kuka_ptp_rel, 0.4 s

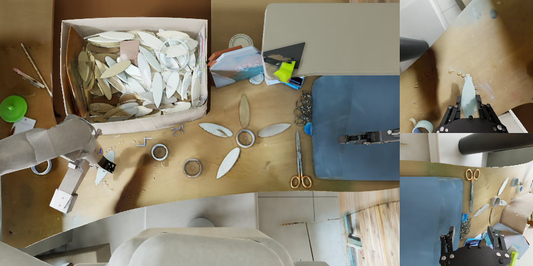R joints 92 94 -112 -92 -106 -68 -49, 285 -387 126, 1 58 -81, -4 81 58, 68. L joints -95 65 128 -121 44 -52 -51, 225 267 41, -14 5 -99, 40 92 -1, 29. Camera 152 1 988, 17 0 -98, 0 -100 0

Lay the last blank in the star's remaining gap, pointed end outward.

R: GRIP(70.0)
L: PTP_REL {A1 -5.63, A2 -5.50, A3 -1.97, A4 -4.33, A5 -19.79, A6 11.27, A7 -11.01}
L: GRIP(15.9)
